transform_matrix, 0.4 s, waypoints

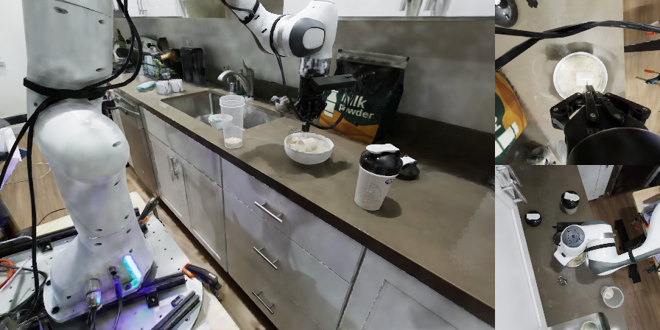R 612 -34 124, -1 0 -100, -97 26 1, 3. Camera -23 -494 432, 55 66 -51, 77 -64 0
matrix: -0.255 -0.967 -0.009 0.612 -0.967 0.255 0.003 -0.034 -0.001 0.009 -1.000 0.124; gripper: 0.003

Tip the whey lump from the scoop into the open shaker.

matrix: -0.253 -0.967 -0.001 0.614 -0.967 0.253 -0.003 -0.036 0.004 0.000 -1.000 0.115; gripper: 0.000
